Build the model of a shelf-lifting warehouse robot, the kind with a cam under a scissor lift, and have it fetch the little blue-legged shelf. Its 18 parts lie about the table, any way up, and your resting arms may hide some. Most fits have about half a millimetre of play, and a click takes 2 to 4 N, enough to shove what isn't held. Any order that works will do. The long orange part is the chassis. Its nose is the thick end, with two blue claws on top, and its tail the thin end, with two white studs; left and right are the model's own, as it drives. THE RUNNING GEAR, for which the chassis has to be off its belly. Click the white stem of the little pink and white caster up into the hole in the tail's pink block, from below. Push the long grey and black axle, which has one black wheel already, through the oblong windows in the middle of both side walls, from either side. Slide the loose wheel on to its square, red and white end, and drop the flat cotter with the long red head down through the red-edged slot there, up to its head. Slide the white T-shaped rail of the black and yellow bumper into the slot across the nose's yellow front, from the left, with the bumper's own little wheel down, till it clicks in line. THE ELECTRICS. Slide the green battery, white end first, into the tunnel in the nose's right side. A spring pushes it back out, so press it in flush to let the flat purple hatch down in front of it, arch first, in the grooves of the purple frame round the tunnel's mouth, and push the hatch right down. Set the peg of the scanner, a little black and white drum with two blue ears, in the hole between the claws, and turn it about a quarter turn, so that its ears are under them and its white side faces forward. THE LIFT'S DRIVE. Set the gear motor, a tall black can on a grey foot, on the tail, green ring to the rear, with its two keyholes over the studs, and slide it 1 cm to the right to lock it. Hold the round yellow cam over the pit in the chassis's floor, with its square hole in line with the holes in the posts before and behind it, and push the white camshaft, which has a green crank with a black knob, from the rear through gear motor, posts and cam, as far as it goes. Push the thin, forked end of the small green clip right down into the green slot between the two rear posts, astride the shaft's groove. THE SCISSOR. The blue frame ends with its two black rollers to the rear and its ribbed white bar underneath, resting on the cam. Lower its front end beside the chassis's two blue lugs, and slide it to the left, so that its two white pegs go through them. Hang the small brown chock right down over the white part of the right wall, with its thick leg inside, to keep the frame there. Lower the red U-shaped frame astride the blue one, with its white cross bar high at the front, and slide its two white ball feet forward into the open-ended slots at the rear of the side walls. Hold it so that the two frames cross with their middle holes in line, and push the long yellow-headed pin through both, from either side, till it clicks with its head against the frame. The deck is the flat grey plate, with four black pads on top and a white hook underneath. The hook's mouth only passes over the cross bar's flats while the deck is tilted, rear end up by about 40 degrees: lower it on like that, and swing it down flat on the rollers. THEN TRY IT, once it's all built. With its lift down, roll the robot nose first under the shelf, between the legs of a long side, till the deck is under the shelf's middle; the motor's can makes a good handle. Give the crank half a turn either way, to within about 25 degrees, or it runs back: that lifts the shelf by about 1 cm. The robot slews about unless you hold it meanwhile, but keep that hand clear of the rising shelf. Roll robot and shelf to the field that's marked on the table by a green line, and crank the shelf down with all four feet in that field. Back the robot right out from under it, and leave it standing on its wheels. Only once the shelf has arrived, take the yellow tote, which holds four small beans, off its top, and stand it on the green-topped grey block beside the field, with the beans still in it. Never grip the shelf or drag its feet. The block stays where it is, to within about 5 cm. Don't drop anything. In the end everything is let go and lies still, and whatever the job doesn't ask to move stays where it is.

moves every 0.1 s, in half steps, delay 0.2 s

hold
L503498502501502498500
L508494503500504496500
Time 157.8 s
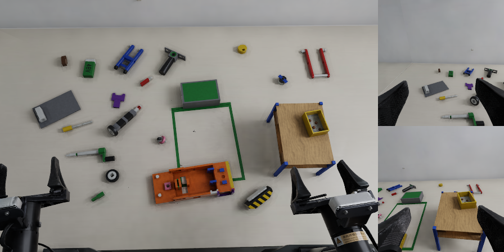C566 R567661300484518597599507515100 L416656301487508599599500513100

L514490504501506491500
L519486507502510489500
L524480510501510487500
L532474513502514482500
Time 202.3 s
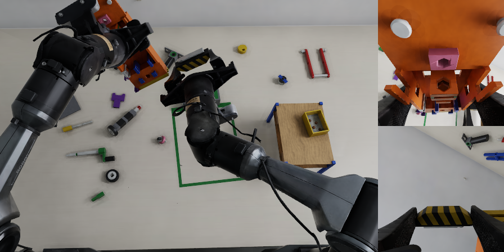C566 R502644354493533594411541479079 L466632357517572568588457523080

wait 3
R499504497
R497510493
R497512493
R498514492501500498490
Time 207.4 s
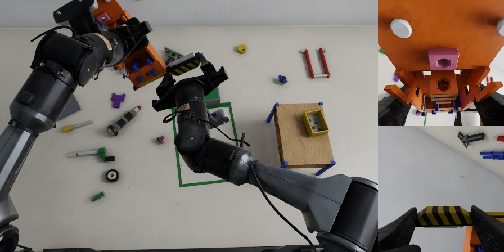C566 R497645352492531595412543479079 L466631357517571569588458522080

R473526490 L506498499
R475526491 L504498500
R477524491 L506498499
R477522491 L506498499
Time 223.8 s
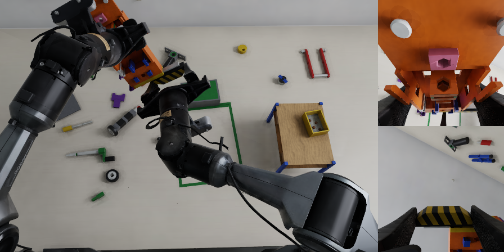C566 R489651351491534593411540476079 L464632357514572568589460523080

R457518483494488501490 L514492500503502495490
R457518483494488501490 L514490500503502495490
R459516482496488500490 L512492500
R500500500500500500490 L507492500
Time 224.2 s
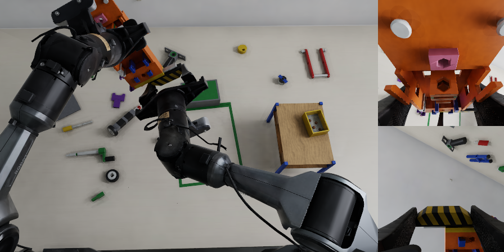C566 R487652350489535593412540475079 L464632357515572568589460523080

R500500500 L506494499
L503494499
R496502500 L501496498
R494502499
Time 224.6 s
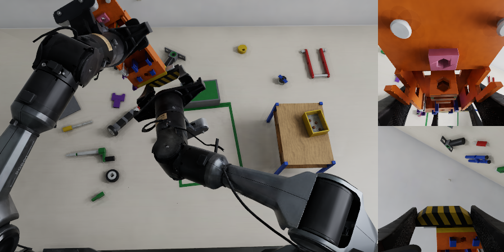C566 R486653350490535593412541475079 L466631357516571569588458522080

R494504499
R492504497
R498498496501500498490
R501494494503504495490
R503492492503504495490
R498494492
R495496492 L497500501
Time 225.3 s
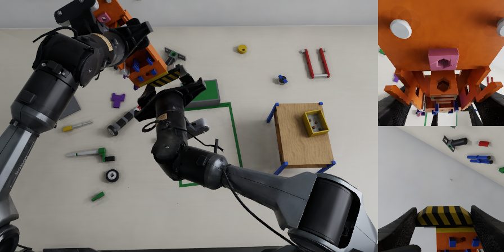C566 R487652350491534594413542477079 L466631357517571569588457522080

R493500493 L496502502
R488502493 L496502502
R484504492 L496502502
R479506492 L496504502
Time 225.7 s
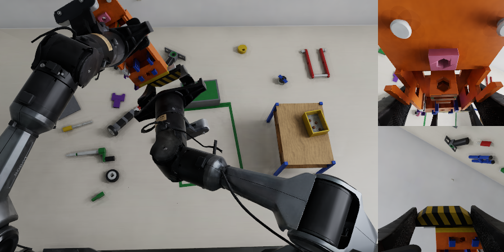C566 R487652349493533594412543478079 L467630357517570569588457521080

R476508490 L496504502
R474510489 L497504501
R474510489 L498504499
R472512488500496496490 L500504500
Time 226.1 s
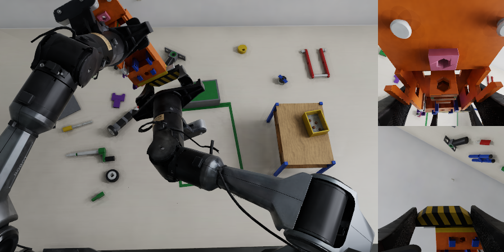C566 R486652350494533594411541479079 L466630357517570569589459520080

R475510487501494494490 L500504500498496496490
R478510486501494494490 L501504498497496493490
R480510487501494491490 L503504499497494493490
R480508487501494491490 L503504499497494493490
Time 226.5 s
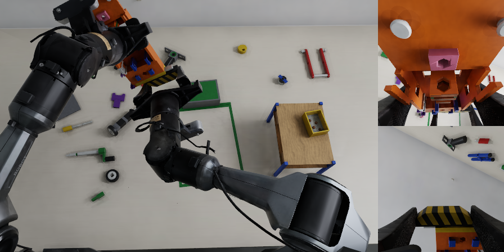C566 R485652350494533594410540481079 L466630357516570569590460519080

R481508488501492491490 L503504499497494493490
R482508487501492491490 L504504498495494492490
R482508487501492491490 L504504498495494492490
R482508487501494491490 L504504498497494493490
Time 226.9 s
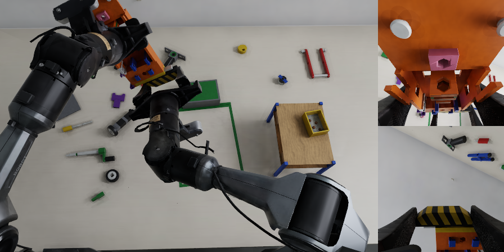C566 R485652350494533594410539481079 L465630357516570569590461519080

R484508488501494491490 L506504499498494492490
R484508488501492491490 L506504499496494491490
R487504490501492494490 L506504499498494492490
R492500490500494496490 L506504499498494492490
R497496493501494498490 L506504499496494491490
R499494494 L506504499498494492490
R499494494500492500490 L503504499497494493490
R498496496500490500490 L503504499497494493490
R494498494500494500490 L500504500499496494490
R488500493501498503490
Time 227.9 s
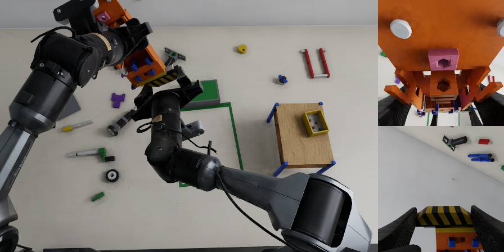C566 R486652349493533594411541480079 L466630357516570569589459520080

R484502492500496504490
R481502493497494505490
R476502490500496504490
R474504489
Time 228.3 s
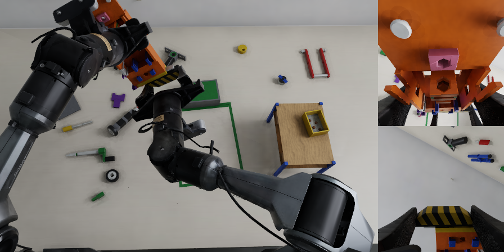C566 R486652350493533594412541479079 L466631357516570569589459521080

R470504488
R469506486498494503490
R469506486499494502490 L506500499
R472504485 L506498499
R472504485 L507498500
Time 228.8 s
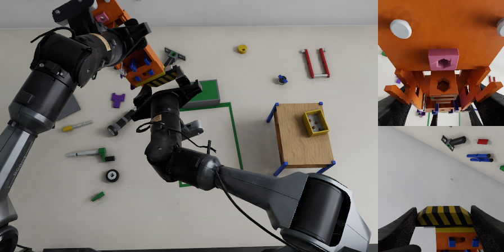C566 R485653350493533594411540479079 L465631357516570569589460521080

R474504484 L508498498
R474504484500494500490 L508498498499498494490
R474502484500494500490 L508498498499498494490
R474502484500494500490 L508498498499498494490
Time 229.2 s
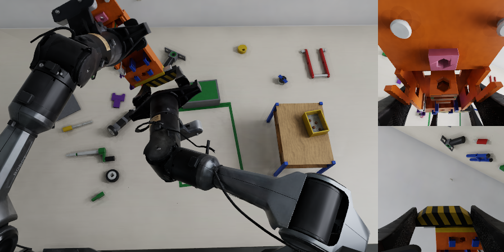C566 R485653350493533594411540479079 L465631357516570569589460521080

R476502485500494500490 L508498498499498494490
R476502485500494500490 L508498498499498494490
R476502485500494500490 L508498498499498494490
R476502485500492500490 L508498498499498494490
R476502485500492500490 L508498498499498494490
R484500488502494497490 L508498498499498494490
R493496489501494494490 L508498498499498494490
R499492490501492491490 L508498498499498494490
R505490491502492489490 L508498498499498494490
R506490494502494489490 L507498500499498494490
R508490495502494489490 L504498500
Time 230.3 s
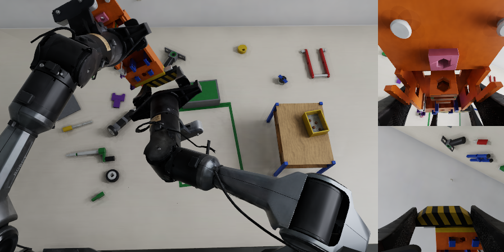C566 R485653350493534594411540479079 L465631357516571569589460521080

R509488496502496489490
R511486497502496489490
R508488498503496492490
R505490496503496492490
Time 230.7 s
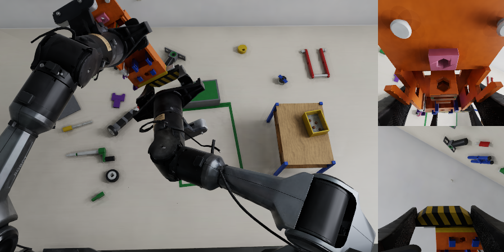C566 R487652350493534594412543478079 L466631357517570569588457522080

R502492497501496494490
R501494498503496495490
R499494497503496495490
R502494497
